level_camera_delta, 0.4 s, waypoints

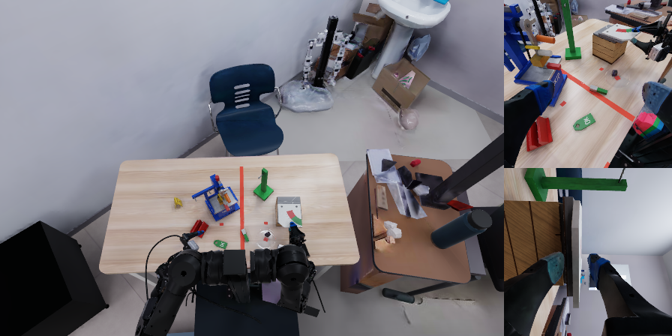R 171 1243 427, -26 0 96, -1 -100 0, 25. L -168 1135 318, 73 24 65, 66 4 -75, 94. Camera 1368, 0 87 50, 100 0 0

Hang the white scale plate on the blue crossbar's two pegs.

R499500492500500500475 L500500500500500500500
